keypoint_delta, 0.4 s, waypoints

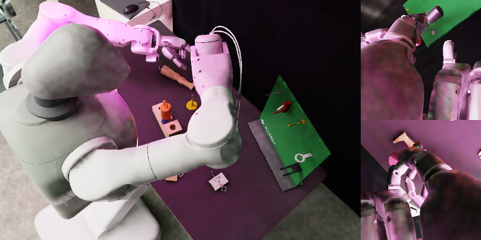R 98 847 735, 5 100 0, -44 2 -90, 11, tips -43 -86 195, -42 -104 194, -26 -78 97, -6 -81 91, 13 -87 80. L 39 905 789, 50 43 -75, 76 20 62, 34, tips -51 76 194, -51 120 194, -28 80 95, -8 83 91, 11 89 81. Camera 1156, 0 86 51, 100 0 0

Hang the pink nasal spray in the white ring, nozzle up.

R622441417547491468552492490t500500500 L500500500503501503497499497t500500500
